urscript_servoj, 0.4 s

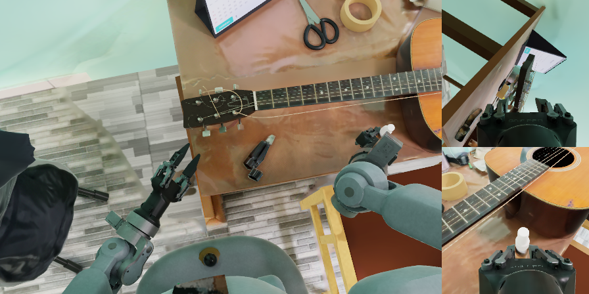R joints -69 22 -21 112 95 26 69, 317 -468 70, 42 -52 -74, -78 -63 0, 24. L joints 81 -64 10 -77 -128 22 30, 364 -19 78, 70 -71 -5, 41 34 85, 50. Camera 133 -38 1245, 19 -4 -98, -21 -98 0
servoj([-1.2115, 0.3925, -0.3625, 1.9626, 1.6654, 0.4534, 1.1999]) # right
rq_move(194) # right
servoj([1.4053, -1.1093, 0.1788, -1.3524, -2.2327, 0.3818, 0.5203]) # left
rq_move(130) # left

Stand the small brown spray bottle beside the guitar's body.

servoj([-1.2184, 0.4187, -0.3753, 1.9242, 1.6522, 0.4597, 1.1765]) # right
rq_move(255) # right
rq_move(127) # left
